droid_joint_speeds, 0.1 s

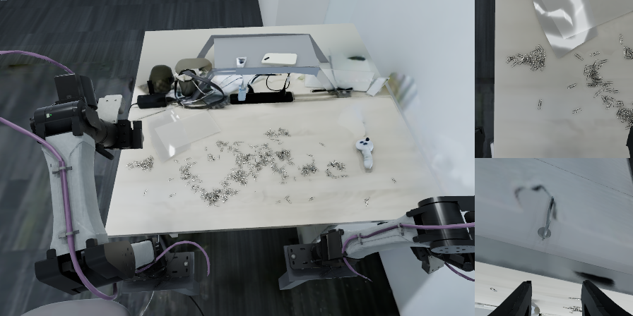R joints -99 115 65 -51 -33 57, 46 -553 31, 56 8 -82, -32 94 -12, 31. L joints 12 74 90 -78 6 11, 275 290 321, 49 -1 -87, -1 -100 1, 90. Camera -135 16 867, 52 -3 -85, -7 -100 0

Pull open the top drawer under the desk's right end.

[-0.24, 0.25, -0.11, 0.25, -0.19, 0.32, 0.67, 0.00, 0.00, 0.00, 0.00, 0.00, 0.00, 0.00]
